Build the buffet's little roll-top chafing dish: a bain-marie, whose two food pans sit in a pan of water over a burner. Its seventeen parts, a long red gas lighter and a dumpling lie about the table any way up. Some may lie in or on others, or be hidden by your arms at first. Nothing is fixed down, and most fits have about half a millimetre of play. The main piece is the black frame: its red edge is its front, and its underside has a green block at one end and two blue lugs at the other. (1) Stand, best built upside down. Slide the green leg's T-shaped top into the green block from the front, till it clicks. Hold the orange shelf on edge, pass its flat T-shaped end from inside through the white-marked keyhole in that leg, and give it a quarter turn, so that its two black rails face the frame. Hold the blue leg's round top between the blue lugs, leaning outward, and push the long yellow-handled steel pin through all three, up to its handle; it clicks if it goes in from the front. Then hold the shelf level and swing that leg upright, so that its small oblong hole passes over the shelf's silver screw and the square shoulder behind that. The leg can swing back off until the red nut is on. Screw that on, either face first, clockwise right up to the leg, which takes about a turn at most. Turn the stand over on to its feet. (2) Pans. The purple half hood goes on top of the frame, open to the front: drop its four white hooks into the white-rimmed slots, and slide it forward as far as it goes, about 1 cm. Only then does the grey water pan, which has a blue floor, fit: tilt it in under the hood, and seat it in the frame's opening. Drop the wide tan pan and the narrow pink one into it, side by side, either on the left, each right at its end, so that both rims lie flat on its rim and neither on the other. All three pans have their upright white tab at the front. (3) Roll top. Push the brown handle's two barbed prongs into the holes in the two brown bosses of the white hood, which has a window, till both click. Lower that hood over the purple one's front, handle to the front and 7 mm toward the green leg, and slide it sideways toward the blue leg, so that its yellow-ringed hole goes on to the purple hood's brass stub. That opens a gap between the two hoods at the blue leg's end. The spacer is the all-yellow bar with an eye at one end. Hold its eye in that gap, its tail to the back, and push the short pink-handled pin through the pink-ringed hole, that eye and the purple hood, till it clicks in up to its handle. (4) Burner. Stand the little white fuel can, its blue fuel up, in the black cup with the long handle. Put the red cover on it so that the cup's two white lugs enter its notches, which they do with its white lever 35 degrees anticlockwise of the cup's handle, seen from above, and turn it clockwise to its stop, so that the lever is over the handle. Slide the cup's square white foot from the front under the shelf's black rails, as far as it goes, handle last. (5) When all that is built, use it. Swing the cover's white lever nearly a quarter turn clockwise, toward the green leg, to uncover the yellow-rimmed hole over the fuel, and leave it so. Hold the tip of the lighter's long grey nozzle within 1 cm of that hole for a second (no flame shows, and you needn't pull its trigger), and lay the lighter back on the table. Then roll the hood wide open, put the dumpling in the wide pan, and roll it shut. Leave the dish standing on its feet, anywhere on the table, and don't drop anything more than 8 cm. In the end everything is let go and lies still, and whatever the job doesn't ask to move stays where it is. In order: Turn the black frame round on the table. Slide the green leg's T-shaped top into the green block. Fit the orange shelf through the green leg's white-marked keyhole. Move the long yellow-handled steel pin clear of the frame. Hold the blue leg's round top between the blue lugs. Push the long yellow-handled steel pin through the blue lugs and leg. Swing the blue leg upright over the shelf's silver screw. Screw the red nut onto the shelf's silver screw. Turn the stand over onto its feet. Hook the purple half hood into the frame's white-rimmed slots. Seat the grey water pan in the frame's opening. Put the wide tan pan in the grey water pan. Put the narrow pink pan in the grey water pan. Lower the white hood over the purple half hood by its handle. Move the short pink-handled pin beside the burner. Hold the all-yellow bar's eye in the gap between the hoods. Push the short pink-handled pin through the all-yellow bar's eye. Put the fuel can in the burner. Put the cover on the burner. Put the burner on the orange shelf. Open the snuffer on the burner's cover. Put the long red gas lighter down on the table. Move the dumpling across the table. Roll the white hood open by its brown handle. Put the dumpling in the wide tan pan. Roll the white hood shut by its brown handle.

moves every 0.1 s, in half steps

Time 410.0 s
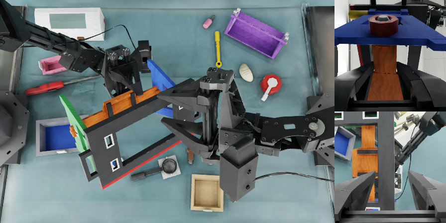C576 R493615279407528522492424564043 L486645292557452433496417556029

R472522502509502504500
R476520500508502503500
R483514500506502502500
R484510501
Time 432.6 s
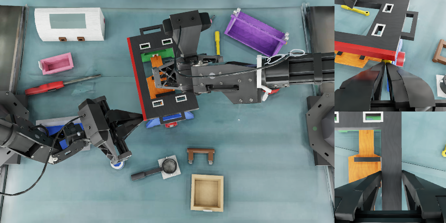C576 R507669320488586550598501521027 L484670289582539542544504410000

R501500498500502500518 L481492499
R500500497500502500515 L476490496
R499496494 L477494494
R496494492 L476496493
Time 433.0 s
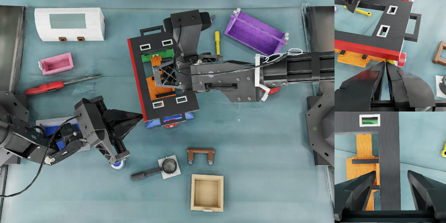C576 R508670321489586550598501519043 L483669289582539543545503411000

R496494492 L473498493
R499494492 L471496492
R496492492 L471498492
R496492492 L472498495
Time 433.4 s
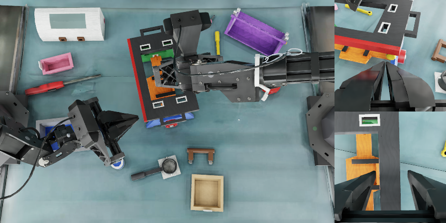C576 R508670321489586550598501519043 L480668288582539543545503411000

R499492492 L476500496
R496492492 L482500495
R496492492 L485502497
R497492493 L486502500
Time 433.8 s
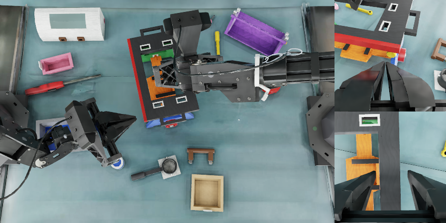C576 R508670321489586550598501519043 L479668288582539543545503411000

R499492492 L486502500
R499492492 L488502499
R496492492 L488504499
R496492492 L487502498
R496492492 L487504498
R496492492 L488504499
R496492492 L488504499
R496492492 L488504499
R497492493 L487504498
R496492492 L487504498
R497494493 L491502499
R496494495 L493500500
R496494495 L493500500
R496494495 L493500500
R496494495 L493500500
R496494495 L493502500
